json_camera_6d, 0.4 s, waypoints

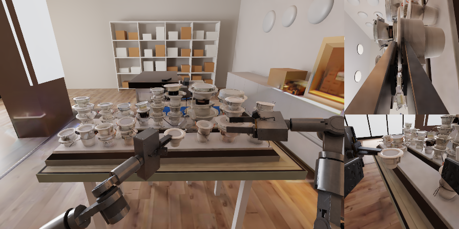R 235 39 650, -90 2 44, 41 -35 84, 89. L -15 99 689, 55 -31 78, 0 93 37, 3. Base. Camera 487, -1 -93 -38
{"right": {"position": [0.235, 0.039, 0.650], "rotation": [-0.171, -0.937, -0.304, 0.408, -0.348, 0.844], "gripper": 0.089}, "left": {"position": [-0.015, 0.099, 0.689], "rotation": [0.838, 0.206, -0.506, -0.002, 0.927, 0.375], "gripper": 0.003}, "base": [0.000, 0.000, 0.000]}

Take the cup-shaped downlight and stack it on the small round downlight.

{"right": {"position": [0.197, 0.045, 0.632], "rotation": [-0.186, -0.925, -0.331, 0.244, -0.369, 0.897], "gripper": 0.088}, "left": {"position": [0.057, 0.082, 0.646], "rotation": [0.592, 0.296, -0.750, 0.006, 0.929, 0.371], "gripper": 0.000}, "base": [0.000, 0.000, 0.004]}
